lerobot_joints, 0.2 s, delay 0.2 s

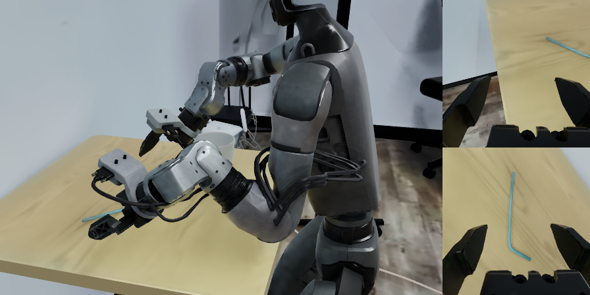R joints -71 -41 57 -16 73 57 -27, 314 -8 91, 56 39 -73, 76 -59 27, 81. L joints -20 14 21 -37 39 76 -69, 288 215 89, 75 -21 -62, -24 -97 3, 82. Camera -87 836 508, 27 -88 -38, -96 -29 0
{"right_j1.pos": -71.4, "right_j2.pos": -40.8, "right_j3.pos": 56.5, "right_j4.pos": -16.3, "right_j5.pos": 73.4, "right_j6.pos": 57.5, "right_j7.pos": -26.9, "right_grip.pos": 99, "left_j1.pos": -20.4, "left_j2.pos": 13.8, "left_j3.pos": 21.1, "left_j4.pos": -36.9, "left_j5.pos": 39.4, "left_j6.pos": 76.0, "left_j7.pos": -69.3, "left_grip.pos": 100}

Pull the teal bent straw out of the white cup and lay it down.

{"done": true}
